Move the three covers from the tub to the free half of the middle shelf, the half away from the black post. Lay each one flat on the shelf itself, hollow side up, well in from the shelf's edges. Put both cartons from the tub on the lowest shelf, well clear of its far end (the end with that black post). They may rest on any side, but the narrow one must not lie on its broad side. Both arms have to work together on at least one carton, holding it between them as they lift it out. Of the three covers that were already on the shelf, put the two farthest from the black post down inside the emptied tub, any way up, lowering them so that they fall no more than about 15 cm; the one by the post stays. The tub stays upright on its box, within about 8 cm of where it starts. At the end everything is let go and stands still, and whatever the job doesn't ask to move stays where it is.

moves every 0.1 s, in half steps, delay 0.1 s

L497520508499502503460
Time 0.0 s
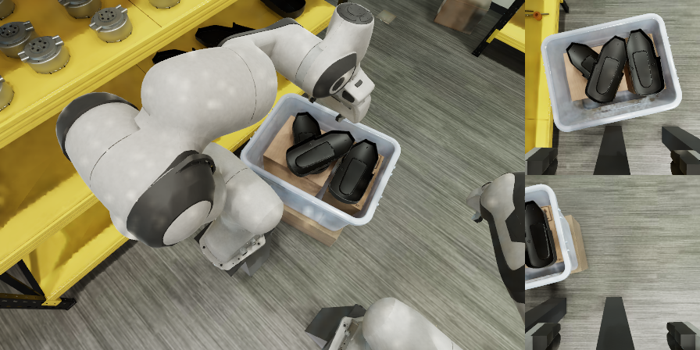C565 R633666291499600501572501431078e555581206 L545665375501600502572501430079e463582292

L495540518498504505460
L491574528497506508478
L487604542497508512500
L478638552493514514509
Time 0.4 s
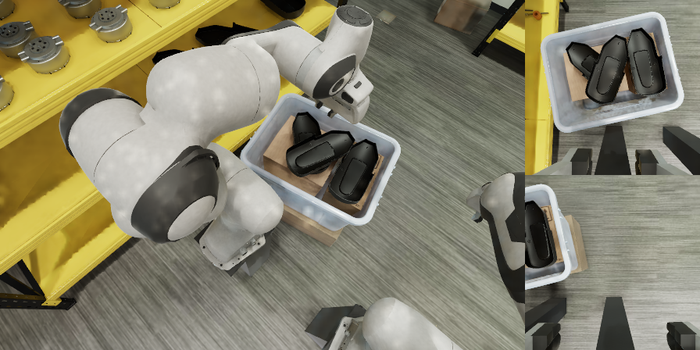C565 R633666291499600501572501431078e555581206 L544672378499600502571502430040e468579297

L475658558492516515500
L473672564492520515500
L473678566491520513500
L473680566490522511500
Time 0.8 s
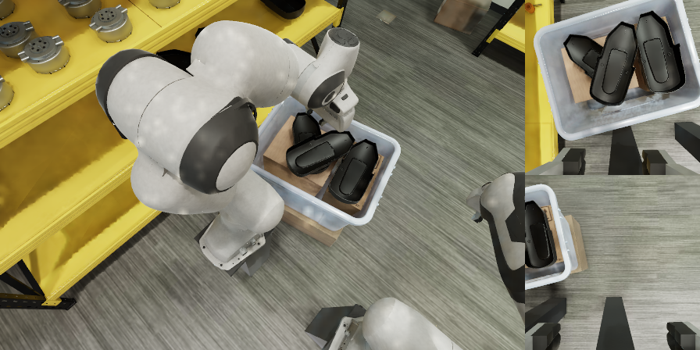C565 R633666291499600501572501431078e555581206 L541691385494600500566504425040e479576310

L473682566491524509500
L476680571494524505500
L480678576496524502500
L480674576503524496500
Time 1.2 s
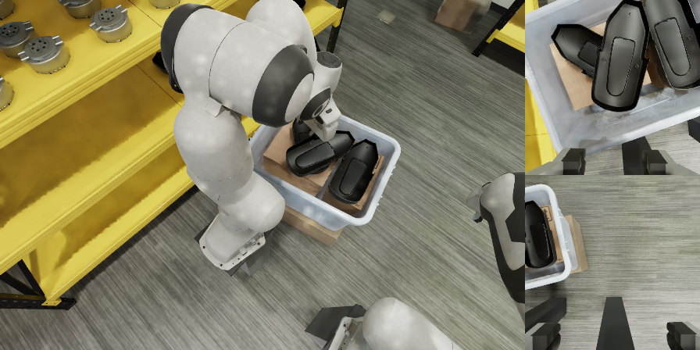C565 R633666291499600501572501431078e555581206 L537716394493600498558502419040e496578333

L481672573507524492500
L481658562511520486500
L481644553514516482500
L488618539515512480500
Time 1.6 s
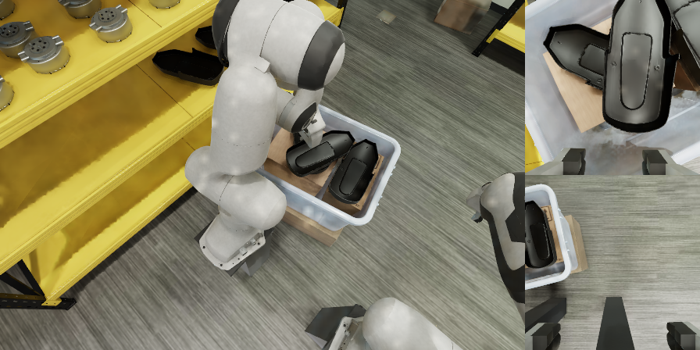C565 R633666291499600501572501431078e555581206 L533737403499600505549504413040e508589355

L491596528515510480500
L498562519510506484500
L503536512505506491500
L508518507502504495500
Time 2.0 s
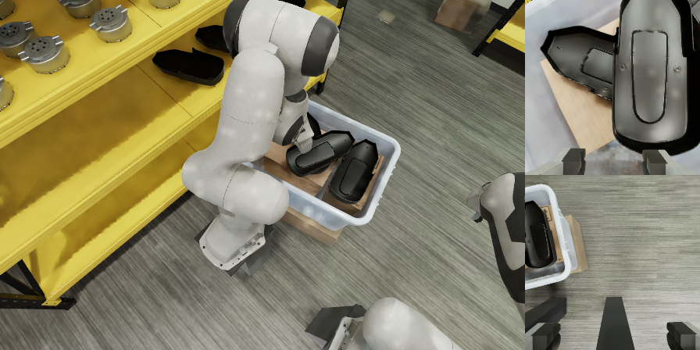C565 R633666291499600501572501431078e555581206 L531749406507599510548506412040e510599368

L509506505
L508504503
L504504500
L502506499
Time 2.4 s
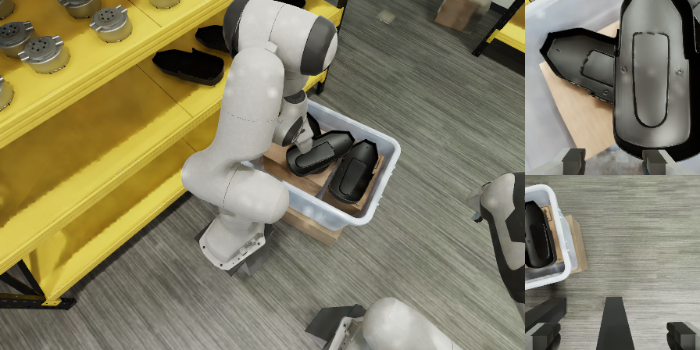C565 R633666291499600501572501431078e555581206 L532749407508599511547506412040e510600370

L500506500
L500506500
L500506500
L500504500
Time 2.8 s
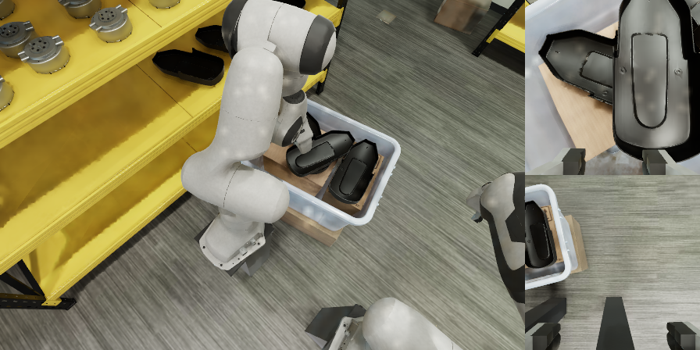C565 R633666291499600501572501431078e555581206 L532749407509599511546506412040e509600370

hold
hold
hold
hold
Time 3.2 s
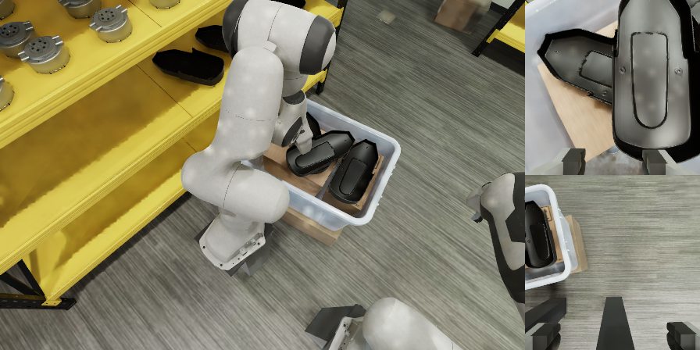C565 R633666291499600501572501431078e555581206 L532750407509599511546506411040e510602372

L504520503
L504538505
L507568510503500501500
L510592513
L510600513
L510598515
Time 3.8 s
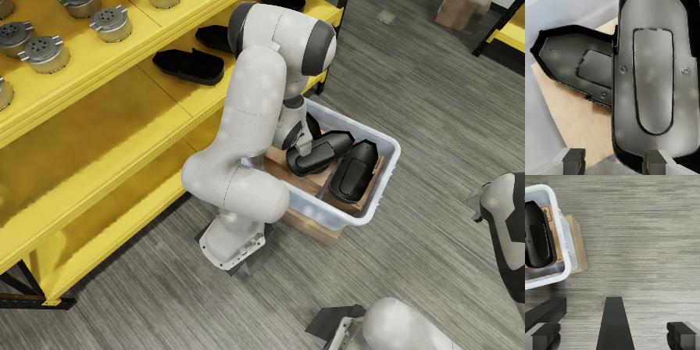C565 R633666291499600501572501431078e555581206 L534759407510599511546505411040e512609377

L505584515
L503568516
L501552515
L500542513
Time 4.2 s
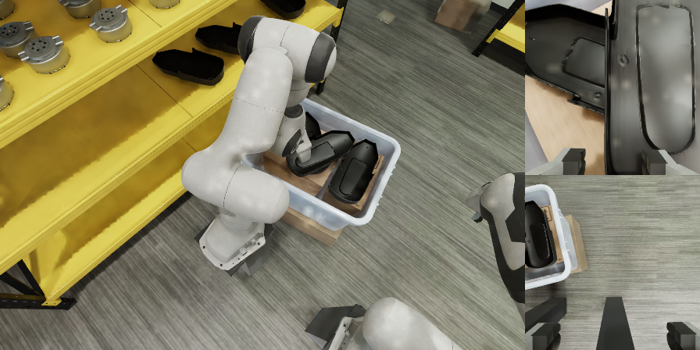C565 R633666291499600501572501431078e555581206 L535771408511599510546504411040e515621383

L499526512
L497514512
L496504511
L495498509
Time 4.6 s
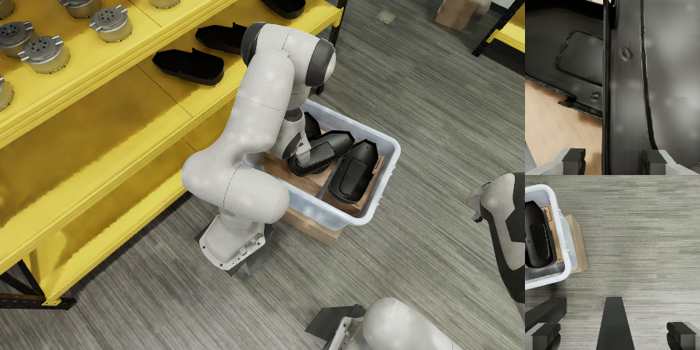C565 R633666291499600501572501431078e555581206 L535775409511599511546504411040e516625384

L497496508
L496496506
L498496505
L499496503
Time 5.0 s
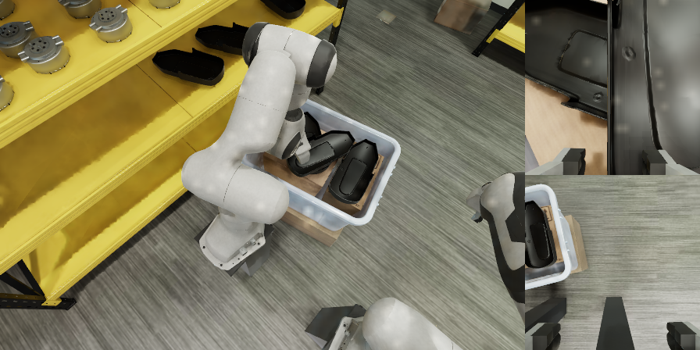C565 R633666291499600501572501431078e555581206 L535775409510599512545506411040e517625384

L499496503
L498496501
L498496501
L498496501
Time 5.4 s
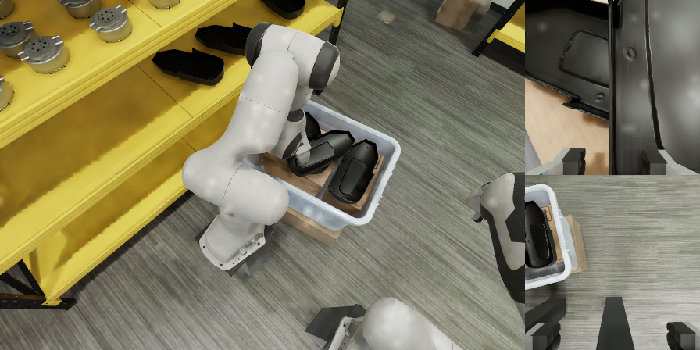C565 R633666291499600501572501431078e555581206 L535775410509599512545507411040e519625384

L500496500
L500496500
L501496497
L501496497
L501496497
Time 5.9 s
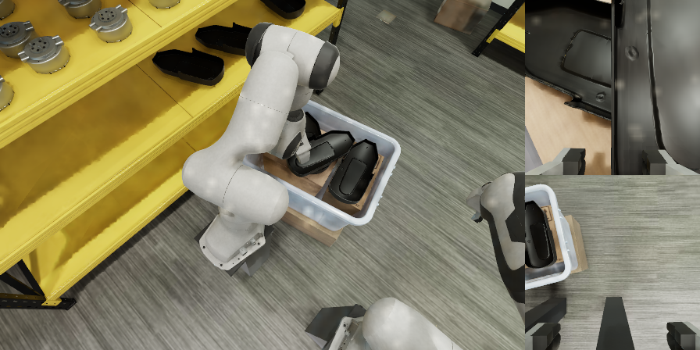C565 R633666291499600501572501431078e555581206 L534775410509599512546507411040e519625384

L501496497500502500461
L501496497500502500461
L501496497500502500478
hold
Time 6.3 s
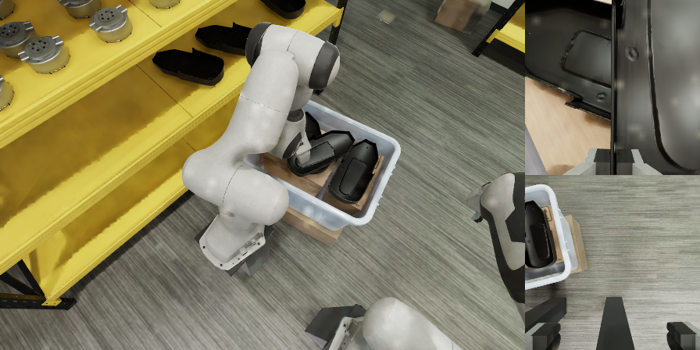C565 R633666291499600501572501431078e555581206 L535774410509599513546507412004e519625383

L498498496
L498498496
L498498496
L498498496
L498498496
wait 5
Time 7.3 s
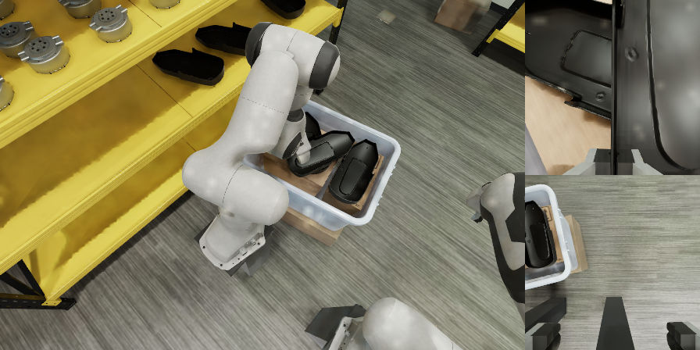C565 R633666291499600501572501431078e555581206 L534774409509599512546507411004e519624383

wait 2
L500484500
L498470501
L503442501499500498496
L506418499498502496496
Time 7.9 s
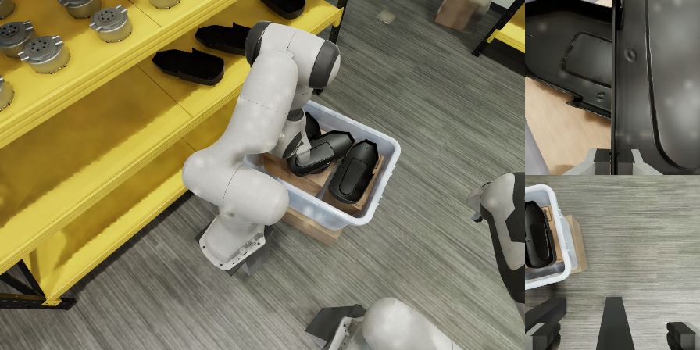C565 R633666291499600501572501431078e555581206 L535772410509599513545507411004e518621382

L498390501496498495496
L485368501492492493496
L435366513487474495496
L390372525483458497496
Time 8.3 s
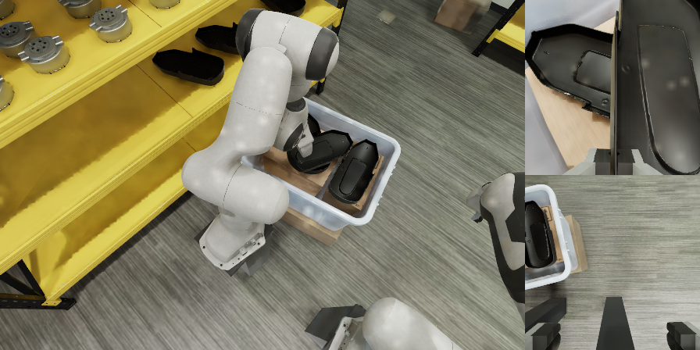C565 R633666291499600501572501431078e555581206 L534757411510599511547505412004e509608376

L356382537481444498496
L343390543483436497496
L346394544485434496496
L352398543485432496496
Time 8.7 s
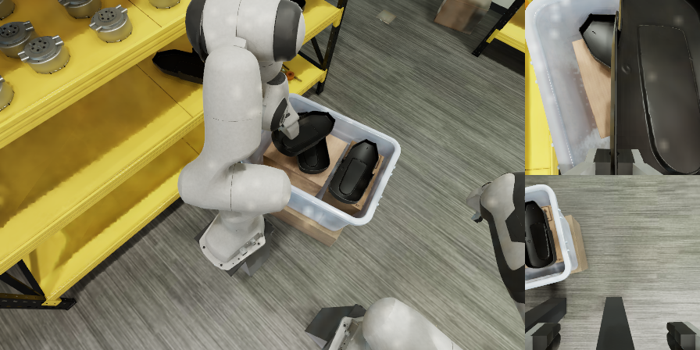C565 R633666291499600501572501431078e555581206 L511740417508600505569498427004e490593367

L362394541489430496496
L368390540496430495496
L375382539503432496496
L377376538510434498496
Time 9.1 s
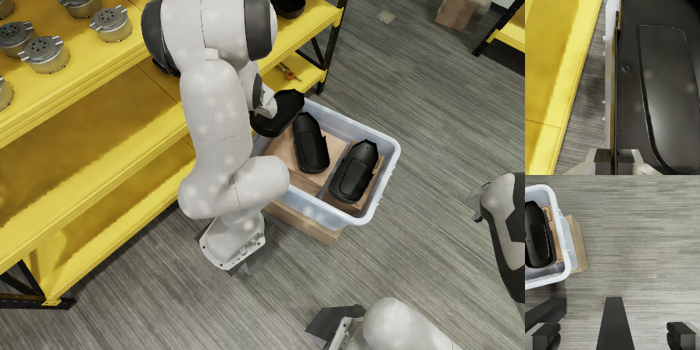C565 R633666291499600501572501431078e555581206 L488725423508600503589495454004e480584353

L373382518513430498496
L370388497513426498496
L367410457506420499496
L363430425502416499496
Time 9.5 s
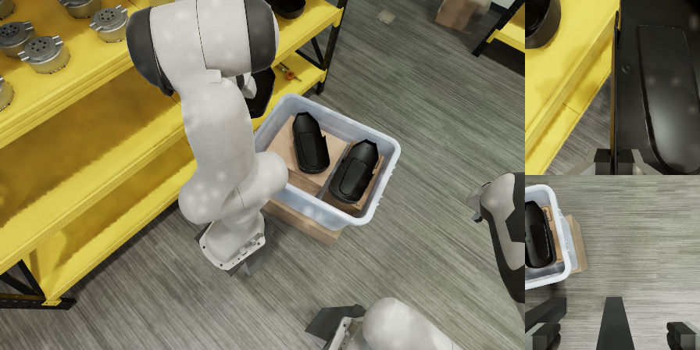C565 R633666291499600501572501431078e555581206 L467709424505599511599497486004e481579339

L363448403499414498496
L366460395497414499496
L378490383489418496496
L389518373482422495496
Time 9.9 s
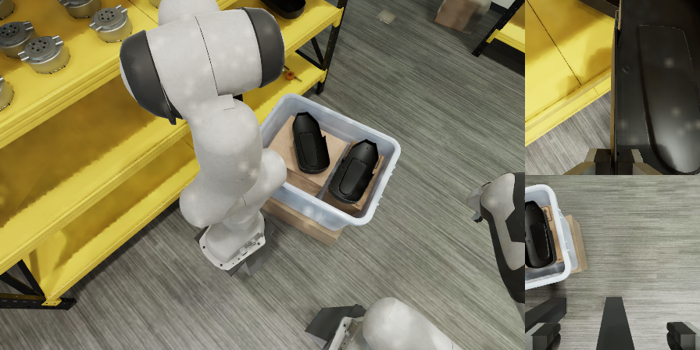C565 R633666291499600501572501431078e555581206 L447704408501600510596496527004e482576328

L380532382484426499496
L366538395488428503496
L350550431503438512496
L338566466517446521496
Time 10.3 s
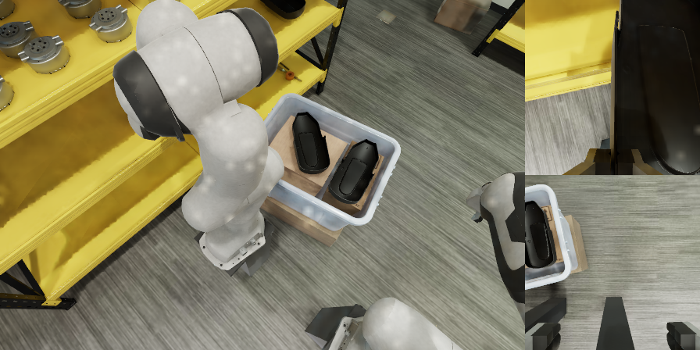C565 R633666291499600501572501431078e555581206 L426709388496600505579500561004e476576327

L351598502532464529496
L369626527539478535496
L377624563533488527496
L375614590522494518496
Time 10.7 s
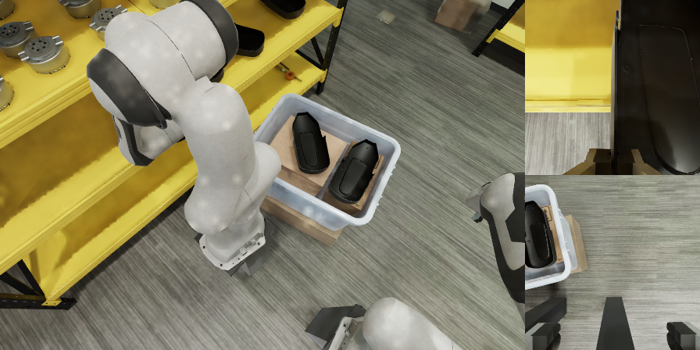C565 R633666291499600501572501431078e555581206 L410719388479596520572501569004e464581336

L365586617512496507496
L357560634506498504496
L371546625502496499496
L388540608497496495496
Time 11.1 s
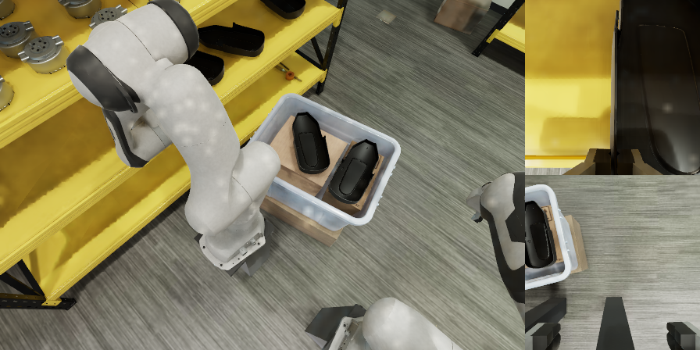C565 R633666291499600501572501431078e555581206 L394728402476594523572502569004e449592349

L419542582495496489496
L442546560491496486496
L461544543491494486496
L468540531492494488496
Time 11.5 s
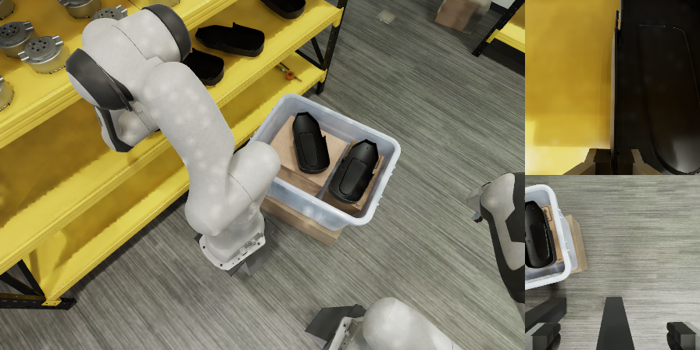C565 R633666291499600501572501431078e555581206 L386732410482597518573502568004e445597353

L474534521496494491496
L480528518497494495496
L481526516500494496496
L483524515500494496496
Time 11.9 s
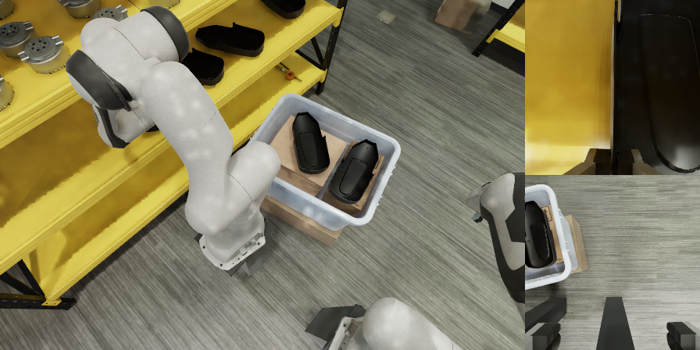C565 R633666291499600501572501431078e555581206 L385733411483597516573502568004e443598354

L483522515501494497496
L483522515501494497496
L484522514501494497496
L487518510
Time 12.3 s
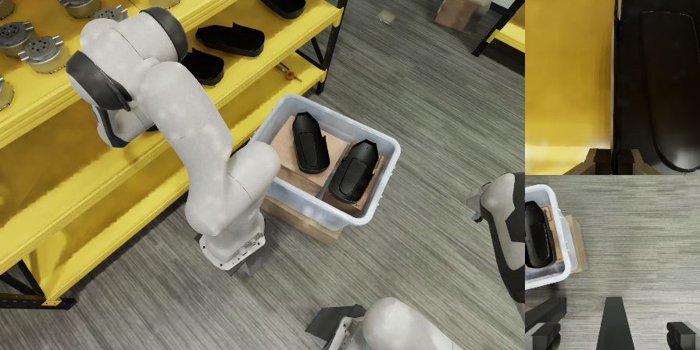C565 R633666291499600501572501431078e555581206 L384735412484597515571501570004e442600355

L492510506
L496502502
hold
L504496498
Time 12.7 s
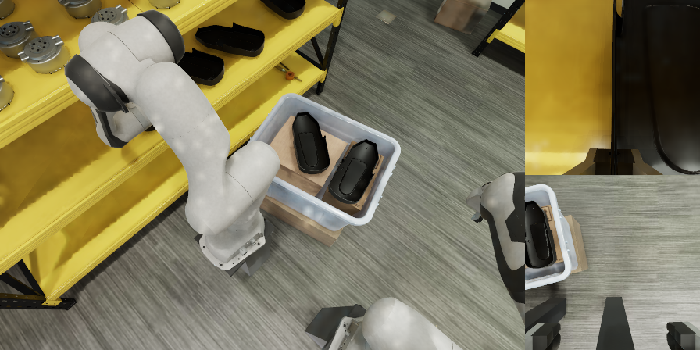C565 R633666291499600501572501431078e555581206 L382736413484598516571500571004e441601356

L504496498
L504496498
L504496498
L504496498
L504496498
L504496498
L504496498
L504496498500500500535
L504496498500500500535
L504496498500500500529
L503496496500500500507
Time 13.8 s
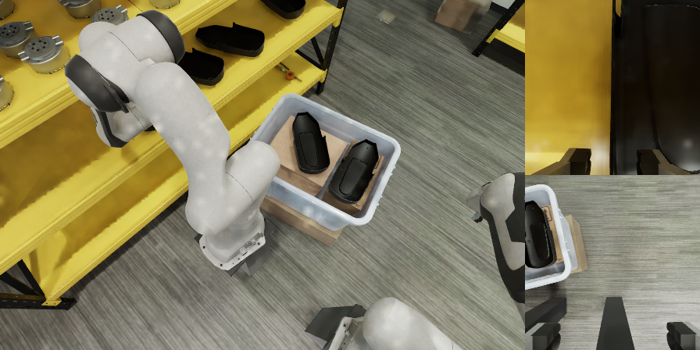C565 R633666291499600501572501431078e555581206 L383736413484598516571500570040e441601356

L503496496
L503496496
L503496496
L503496496
L503496496
L501486497504500505500
L498476501509500509500
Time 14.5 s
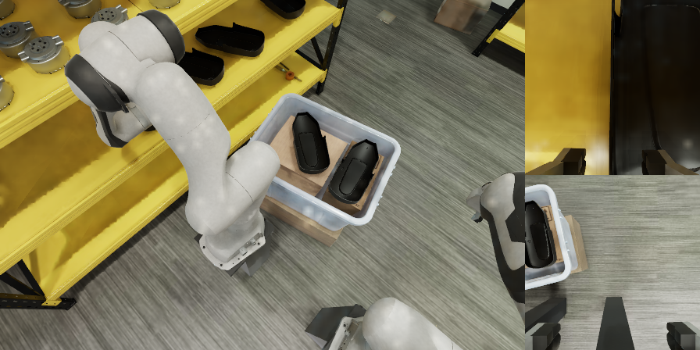C565 R633666291499600501572501431078e555581206 L383735413484598516571500570039e441601355

L499468498517500518500
L504464494525500524500
L509458487531500532500
L513452481535500537500
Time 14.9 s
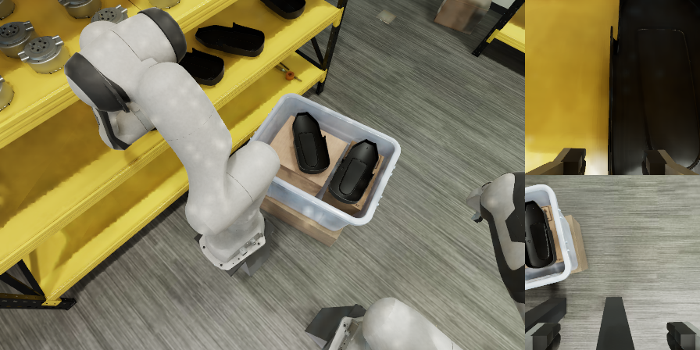C565 R633666291499600501572501431078e555581206 L383730414474593526571500570039e443599354

L551458445516500519500
L588468410495498503500
L616474394473498480500
L629472395460498468500
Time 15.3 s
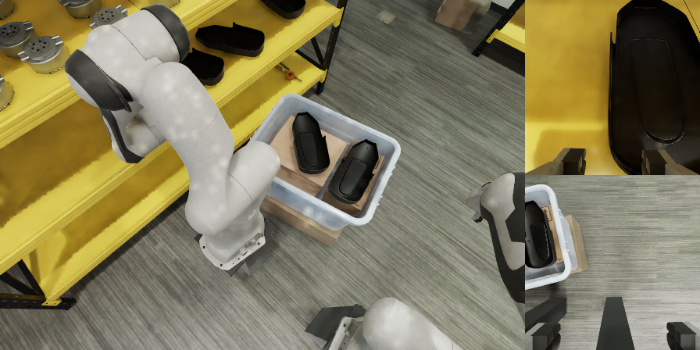C565 R633666291499600501572501431078e555581206 L393727404471591529571501570039e448593351

L642466411454498458500
L646460429454498453500
L656448460461500459500
L660440487469504466500
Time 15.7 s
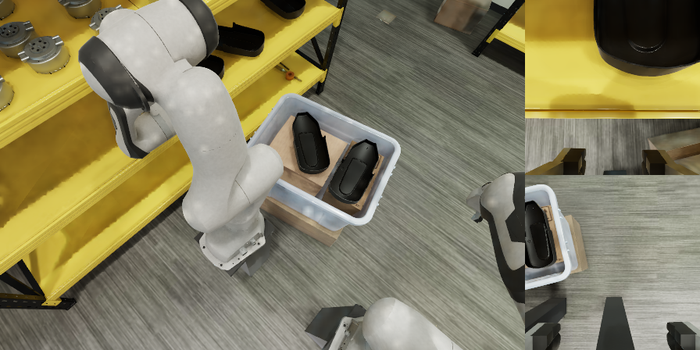C565 R633666291499600501572501431078e555581206 L418723391496600501573502569039e464582341

L657454528479512479500
L655472562488518488500
L653500589497524495500
L650522602501524497500
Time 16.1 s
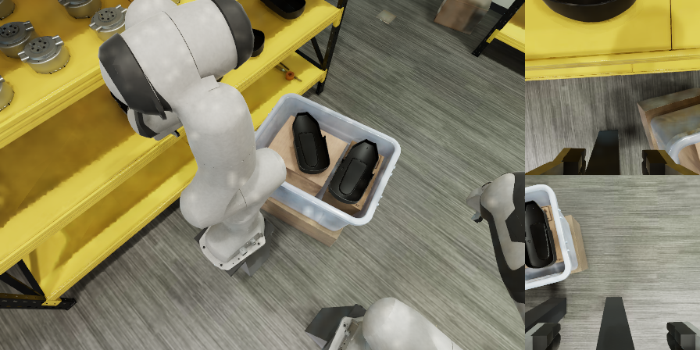C565 R633666291499600501572501431078e555581206 L442717398502600493580503560039e475578337

L645538606505524497500
L640550613510522498500
L637556621514522498500
L637558630518520496500
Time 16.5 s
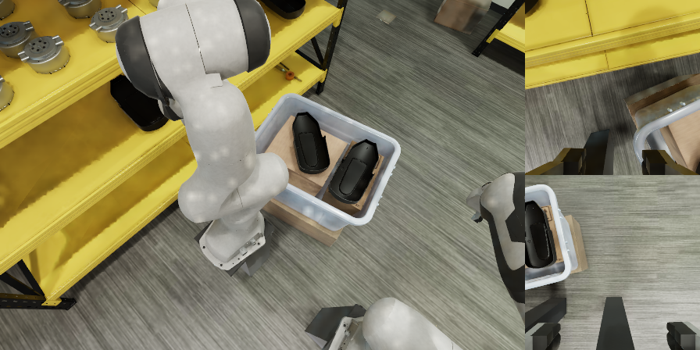C565 R633666291499600501572501431078e555581206 L462720409500600496586502550039e479580342

L643568610515520495500
L649578587513518494500
L649594538504518494500
L647604501497518495500
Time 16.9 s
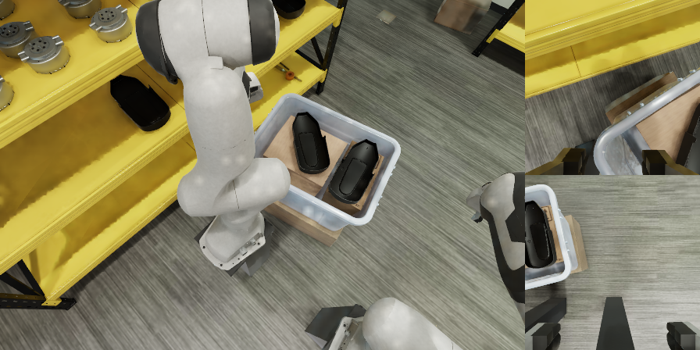C565 R633666291499600501572501431078e555581206 L485727419502600502591497541039e483584353

L644608476496518497500
L643606466497520499500
L642604459498522501500
L640602454499522503500
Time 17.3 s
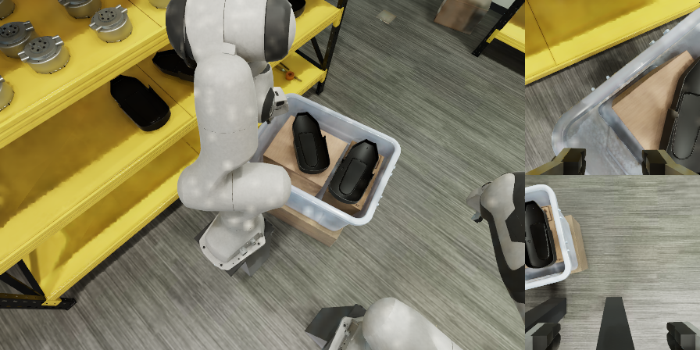C565 R633666291499600501572501431078e555581206 L507740411503600499595497531039e492591363

L636600456502522504500
L634600461504522503500
L621594471506520504500
L610590481506518504500
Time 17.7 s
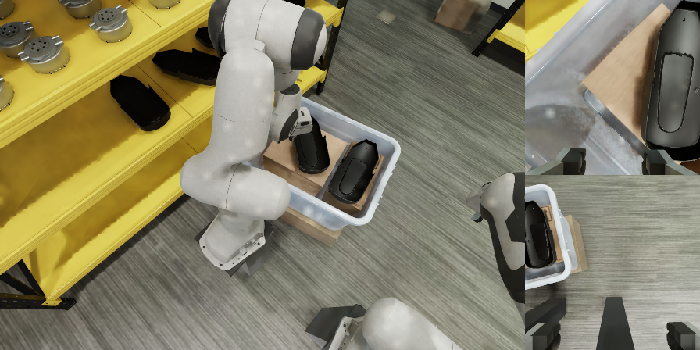C565 R633666291499600501572501431078e555581206 L531752399502600497598499517039e509599368

L589580491506514504500
L572572499508510503500
L543556511508504503500
L520542519507500501500
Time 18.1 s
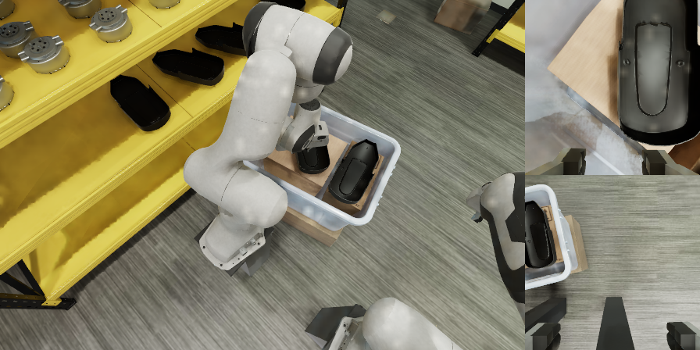C565 R633666291499600501572501431078e555581206 L541758395500600498599500511039e519605369

L506532526505498502500
L500526529
L502524528
L505524524
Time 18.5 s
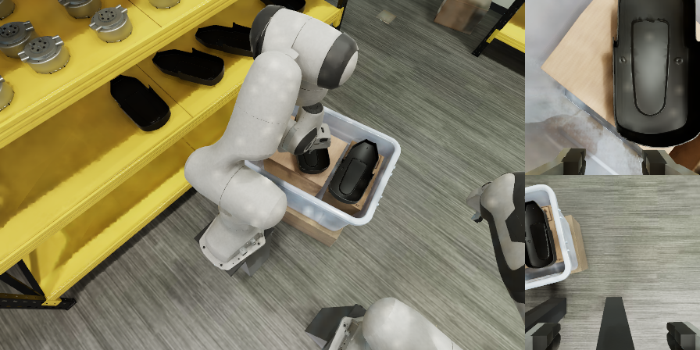C565 R633666291499600501572501431078e555581206 L541759396500600499599500512039e522607369

L504522518
L505520511
L503514505
L501506502
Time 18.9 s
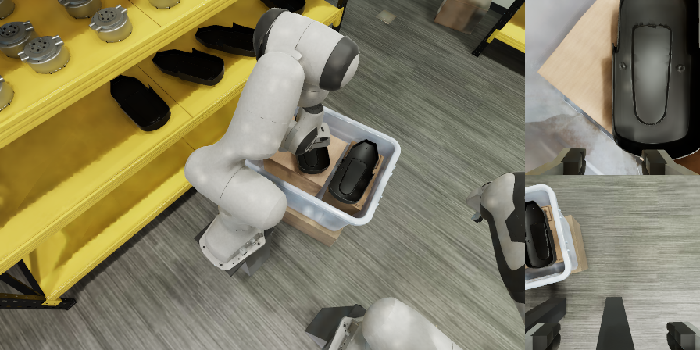C565 R633666291499600501572501431078e555581206 L542762398500600500599500513039e523609370

hold
L498492501
L498490501
L498490501
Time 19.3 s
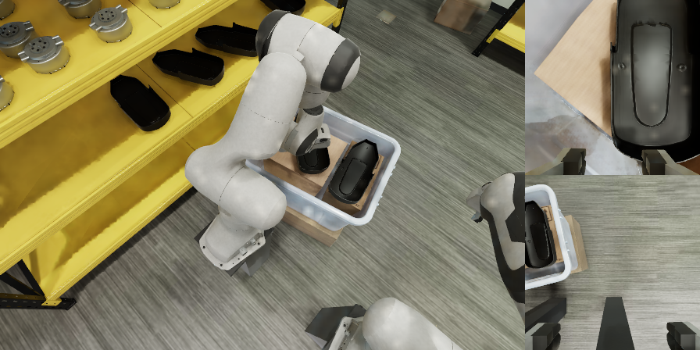C565 R633666291499600501572501431078e555581206 L542763398500600501599500512039e524610371

L499492498
L499492498
L499492498
L499492498
L499492498
L498492496
L497494495
L495496494
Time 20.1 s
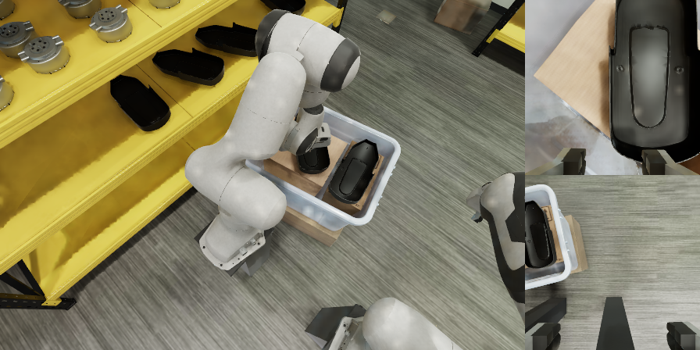C565 R633666291499600501572501431078e555581206 L542762399500600502599500512039e524610371

L495498494
L495498494
L498500496
hold
